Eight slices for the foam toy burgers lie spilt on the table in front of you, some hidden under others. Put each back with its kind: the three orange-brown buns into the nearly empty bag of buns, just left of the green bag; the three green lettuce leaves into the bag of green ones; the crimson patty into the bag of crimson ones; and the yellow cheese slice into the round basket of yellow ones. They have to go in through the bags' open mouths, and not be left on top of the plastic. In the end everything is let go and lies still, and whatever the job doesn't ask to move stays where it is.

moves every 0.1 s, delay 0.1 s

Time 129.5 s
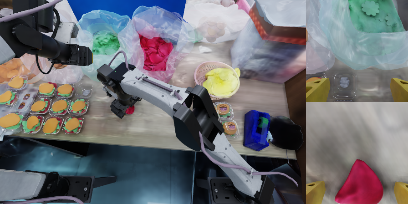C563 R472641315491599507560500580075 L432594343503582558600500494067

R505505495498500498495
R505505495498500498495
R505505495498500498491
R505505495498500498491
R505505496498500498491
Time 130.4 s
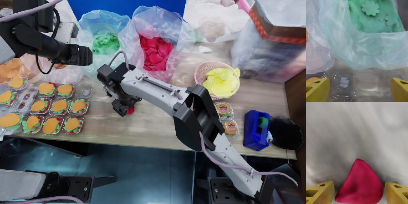C563 R473641315491599507560500580052 L432594343503582558600500494067

R503504497499500499491
R503504497499500499491
R503504497499500499491
R503504498498500499491
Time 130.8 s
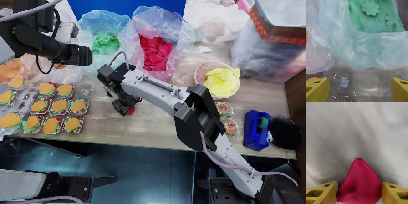C563 R473641314491599507560500580045 L432594343503582558600500494067

R503505498498500498495
R502504498499500498495
R501492499499500499495
R500479499500500500506
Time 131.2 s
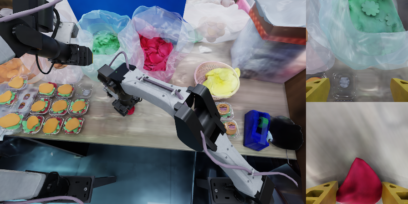C563 R474641314492600506560500580045 L432594343503582558600500494067

R495455503503500505500
R489432508507500510500
R487430509509500512500
R486433510509500513500
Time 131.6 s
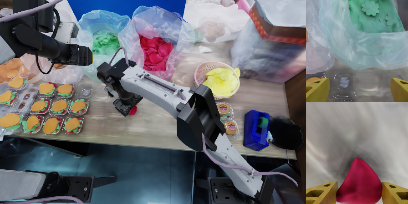C563 R476634312495600504560500580045 L432594343503582558600500494067

R488445508508500511500
R489455507507500510500
R491461506507500509500
R492462506506500508500
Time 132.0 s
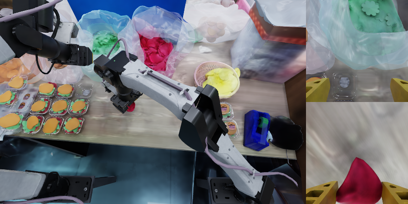C563 R475630313493600505560500580045 L432594343503582558600500494067

R493463505506500508500
R492464505506500508500
R493468505505500507500
R494478504504500505500
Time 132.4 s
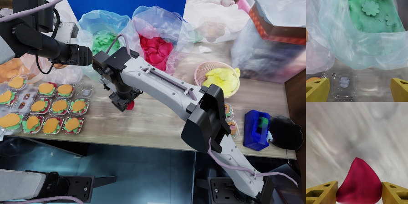C563 R474624313489599508561500580045 L432594343503582558600500494067

R497492502
hold
R500503499
R500503499
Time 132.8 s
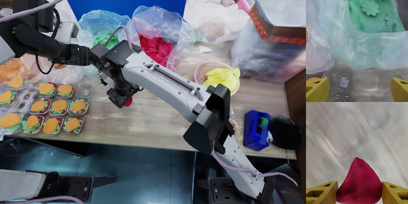C563 R473620314486598511561500580045 L432594343503582558600500494067

R500503499
R500503500
R500503500
R500503500
R500503500
R500503500
R500503500
R500503500
R500504500
R500504500
R500504500
R500504500
R500505500
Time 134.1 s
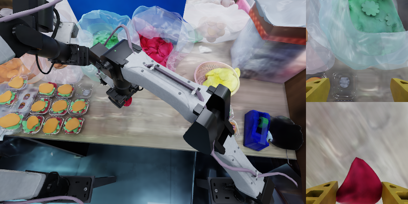C563 R473619314485598511561500580045 L432594343503582558600500494067

R500506500
R501506499
R500504499
R500501499
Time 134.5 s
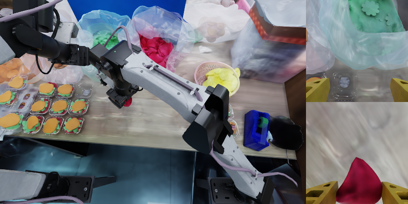C563 R473620314486598511561500580045 L432594343503582558600500494067

R500501499
R510497511503504502500
R519493522506509505500
R529483529508512506500
R535464538511515508500
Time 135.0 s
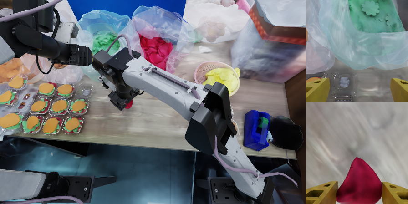C563 R474626315486598512562500578045 L432594343503582558600500494067

R536456543514516510500
R535460540514515509500
R536467536512515508500
R536470535511515507500
